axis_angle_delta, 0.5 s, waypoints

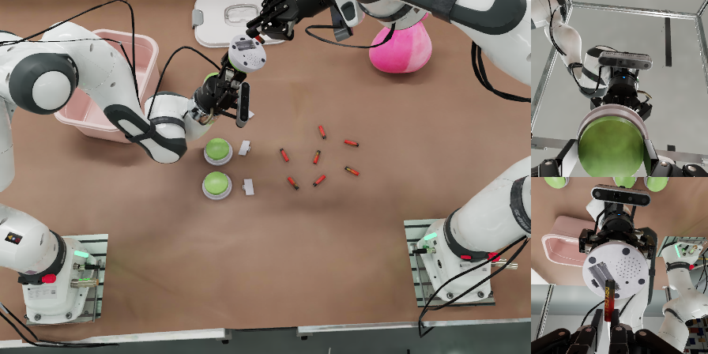R 343 -23 498, -2 80 -60, -100 -2 1, 9. L 338 6 407, -1 -51 86, 100 -8 -3, 67. Camera -272 -23 1195, 39 -1 -92, -5 -100 -1

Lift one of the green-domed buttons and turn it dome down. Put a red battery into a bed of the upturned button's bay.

right position: 0.1 0.7 0.5; rotation: 0.33 0.18 -0.93 0.8; gripper: 0.0
left position: 0.6 -0.1 0.6; rotation: -0.14 -0.16 0.98 2.9; gripper: 2.7
